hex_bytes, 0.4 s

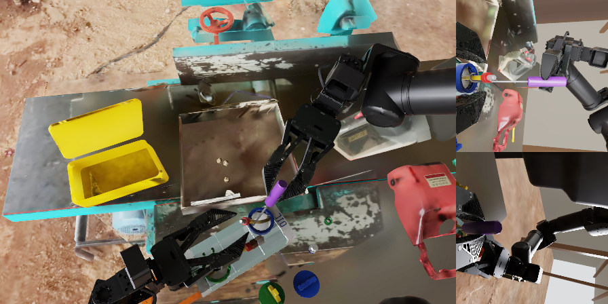R 80 547 217, -52 22 -83, -86 -14 50, 17. L 22 631 189, 85 6 52, 52 -1 -86, 41. Camera 757, 0 88 48, 100 0 0

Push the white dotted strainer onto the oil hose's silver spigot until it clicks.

800800800800800800FFF7F58058228048047FA92B
